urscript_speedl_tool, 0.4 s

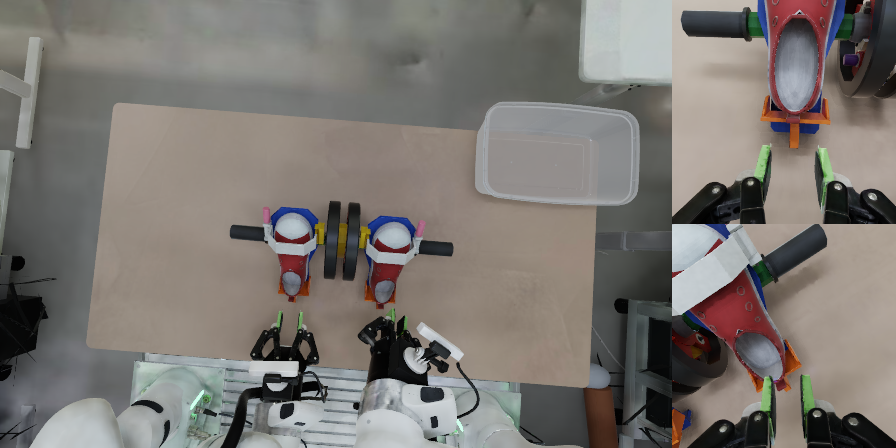R 114 645 -149, 20 86 46, 84 9 -54, 21. L -97 734 -166, 6 58 81, 100 -1 -7, 35. Camera 819, 0 100 5, 100 0 0

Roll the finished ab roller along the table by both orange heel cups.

speedl(in_tool([-0.087, 0.006, 0.058, 0.27, 0.46, -0.47]), a=5) # right
rq_move(191) # right
speedl(in_tool([0.000, 0.000, 0.000, 0.00, 0.00, 0.00]), a=5) # left
rq_move(150) # left
